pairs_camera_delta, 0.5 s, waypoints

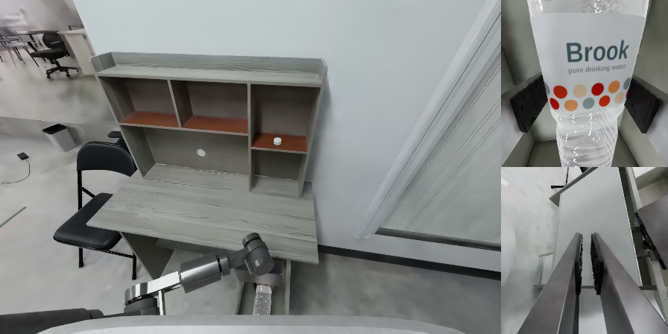R 82 587 619, -59 -15 80, 10 -99 -11, 7. L 54 475 795, 16 80 58, 97 -2 -24, 61. Base. Camera 1096, 0 -78 -63

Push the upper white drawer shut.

R: position x=-3 y=+9 z=+5 rotation rx=-1.0 ry=-0.9 rz=-0.7 grip=-5 | L: position x=+2 y=+13 z=+12 grip=+18 | base forward=+0 left=+0 turn_left=+0.1
